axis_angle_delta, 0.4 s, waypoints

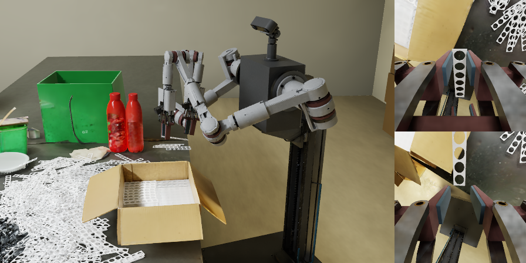R 365 -12 188, 26 26 -93, 27 -94 -19, 31. L 478 21 197, 9 8 -99, 22 -97 -6, 20. Camera 941 1678 839, -32 -88 -34, -94 34 0

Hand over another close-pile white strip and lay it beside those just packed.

right position: 0.0 0.0 0.3; rotation: 0.55 -0.63 -0.55 0.1; gripper: 3.2
left position: 7.5 12.8 -2.0; rotation: -0.06 0.49 -0.87 21.6; gripper: 1.8
